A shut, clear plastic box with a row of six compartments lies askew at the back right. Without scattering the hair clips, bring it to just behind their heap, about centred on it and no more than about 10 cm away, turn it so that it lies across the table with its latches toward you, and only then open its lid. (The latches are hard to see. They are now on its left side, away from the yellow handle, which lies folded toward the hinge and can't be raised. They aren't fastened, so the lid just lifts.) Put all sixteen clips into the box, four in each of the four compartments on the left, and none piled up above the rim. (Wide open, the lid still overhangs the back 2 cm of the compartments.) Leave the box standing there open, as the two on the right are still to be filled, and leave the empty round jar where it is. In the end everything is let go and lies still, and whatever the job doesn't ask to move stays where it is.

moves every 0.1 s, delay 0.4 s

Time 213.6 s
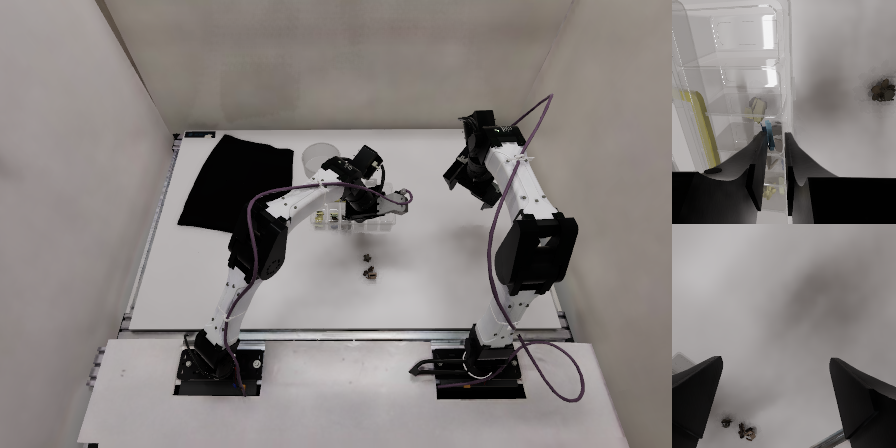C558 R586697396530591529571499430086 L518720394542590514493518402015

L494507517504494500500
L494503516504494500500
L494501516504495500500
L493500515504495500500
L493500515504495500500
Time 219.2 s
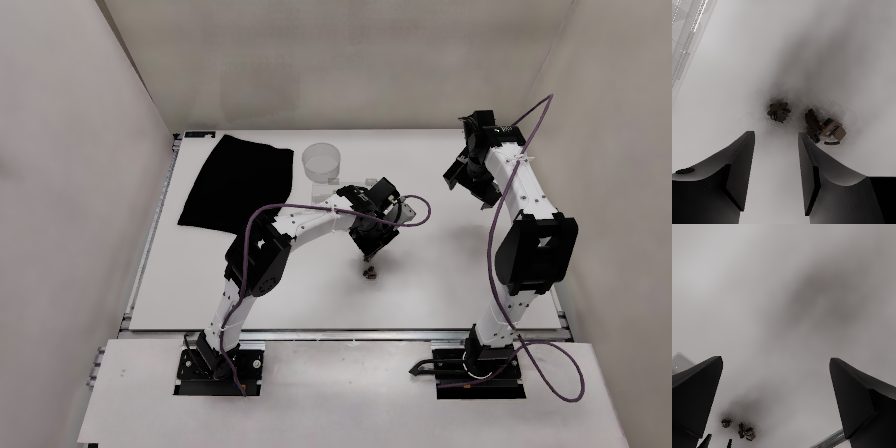C558 R586697396530591529571499430086 L520725372529594518554500416037

L503485495502502498500
L502485495502502498500
L502485494502502498500
L502485494502502498500
L502485494502502498500
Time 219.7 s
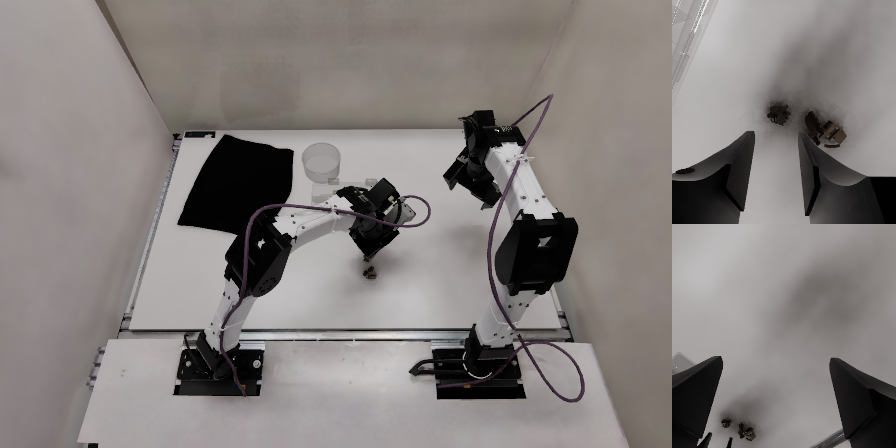C558 R586697396530591529571499430086 L520726372529594518554500416037

L502485494502502498500
L502485495502502498500
L502485495502501498500
L501488496
L499492497
L498495498
L498496498
L498496498
L498496498
L498496498
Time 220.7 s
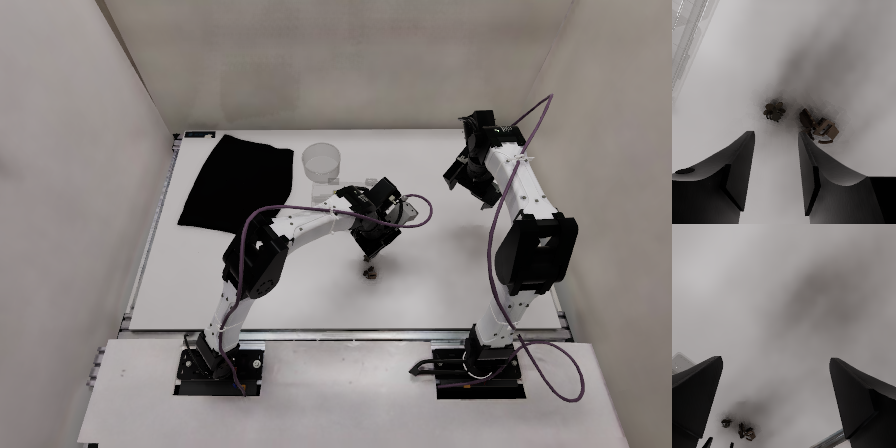C558 R586697396530591529571499430086 L522723371531593520553500415037

L498496498
L498496498
L498496498
L498496498
L498498498
L499500498
L499502498
L499503498
L498503498
L498514497
L498524497
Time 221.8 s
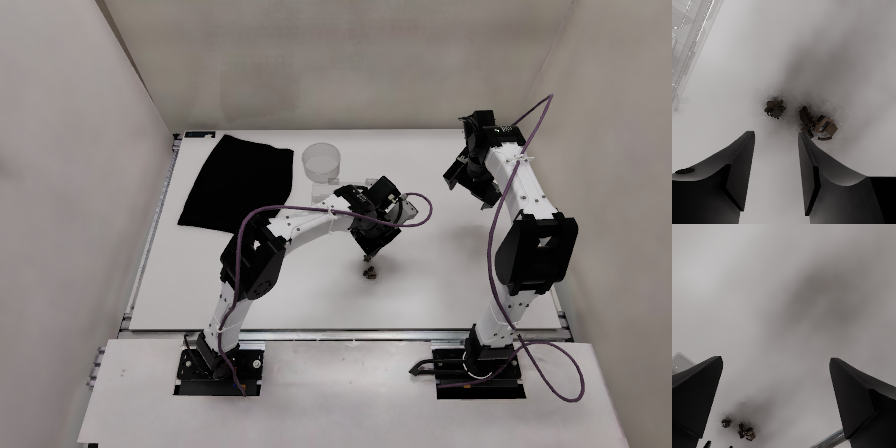C558 R586697396530591529571499430086 L522721371532593521553500415037

L500531498
L505531502
L508525506502501497500
L508523507502500497500
L507522506
L506523506
L505524505
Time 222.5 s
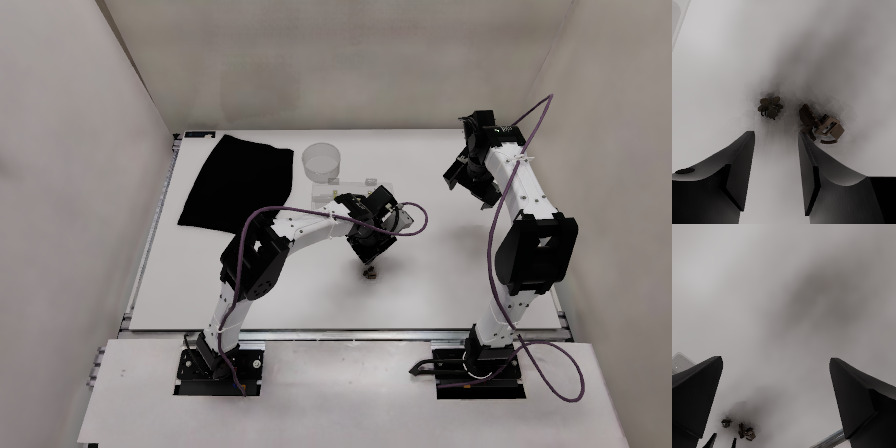C558 R586697396530591529571499430086 L519729369529594518553500415037

L505526504
L504525503
L503524503
L502521502
L502519502
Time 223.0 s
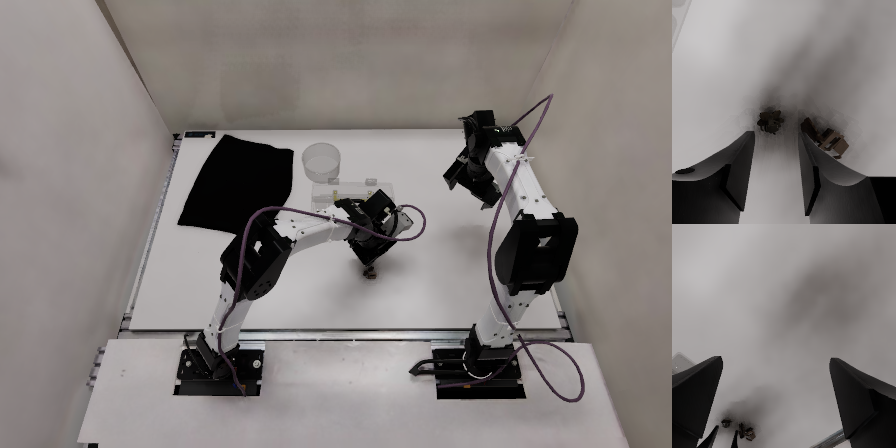C558 R586697396530591529571499430086 L520731370532593520553500415037

L502519502499500502494
L501519501499500502494
L501519501499500502488
L501519501498500502488
L502519501498500501488
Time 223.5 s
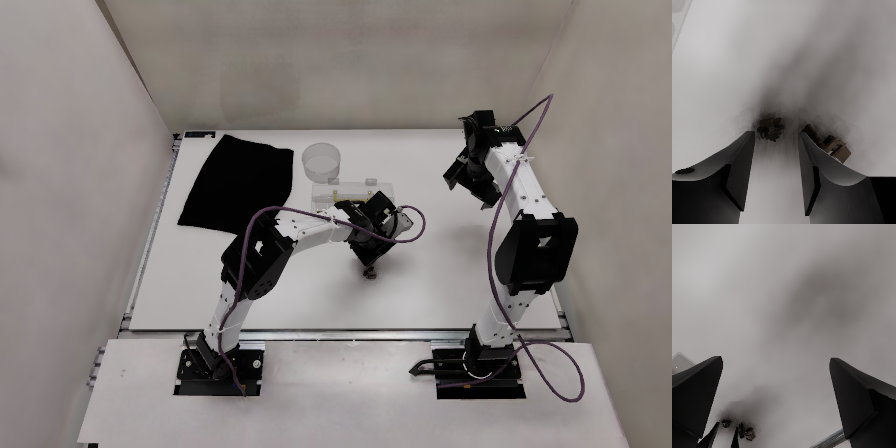C558 R586697396530591529571499430086 L521733370533592521553501415037

L502519501498501501488
L502519501498500501488
L501519501498500501494
L501519501498500502494
L501502501498502501494
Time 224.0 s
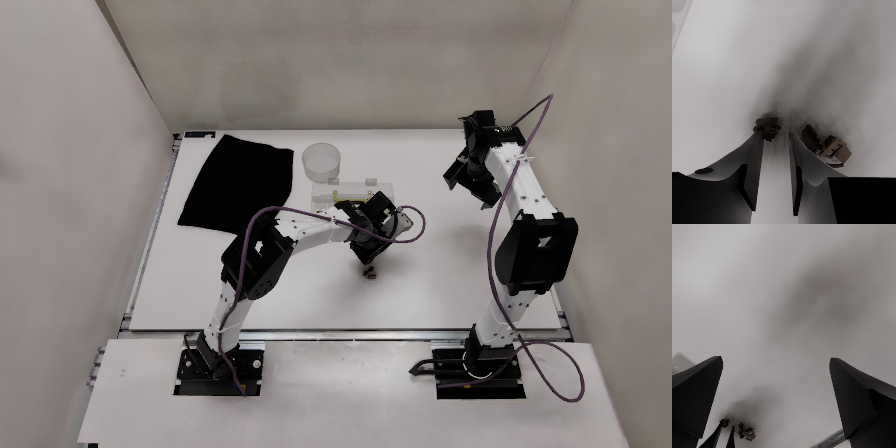C558 R586697396530591529571499430086 L521733370533592522553501415022

L501486501499503501504
L501470501499504501500
L503454501499506500500
L500441505501510498500
L495434506502514497500
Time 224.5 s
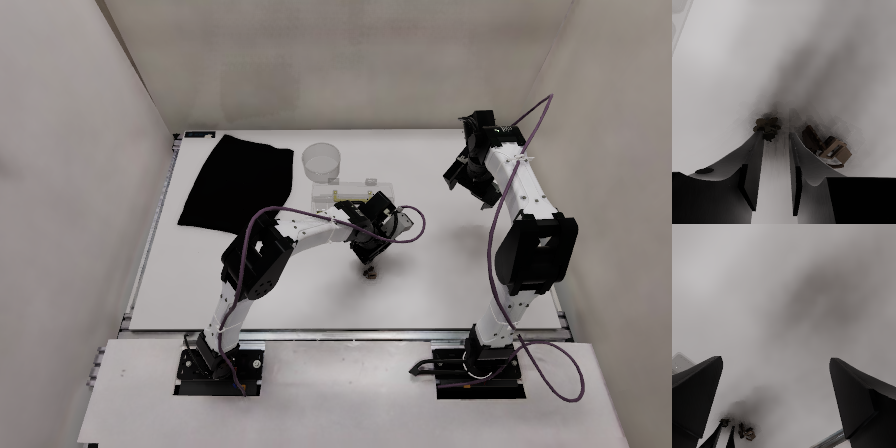C558 R586697396530591529571499430086 L521733370532592521553501415022

L479441513502520497500
L465450520502524496500
L455471526501524497500
L453486527501523498500
L461495523501522497500
